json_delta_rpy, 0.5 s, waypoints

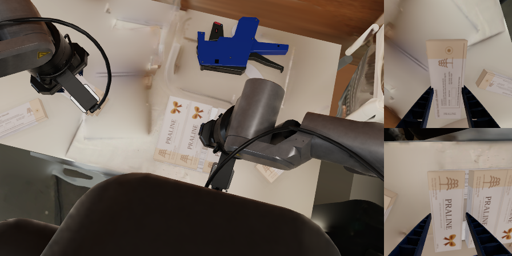R 291 -46 48, 0 11 -99, 0 99 11, 59. L 330 311 96, 0 0 -100, -86 51 0, 45. Camera 142 -15 915, 18 5 -98, 25 -97 0

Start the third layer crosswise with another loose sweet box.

{"right": {"position": {"x": -1.0, "y": 12.1, "z": 4.0}, "rotation": {"roll": 11.1, "pitch": 0.4, "yaw": -0.3}, "grip": 0.58}, "left": {"position": {"x": 3.0, "y": -92.1, "z": 20.0}, "rotation": {"roll": -0.1, "pitch": -0.1, "yaw": -48.3}, "grip": 0.00}}
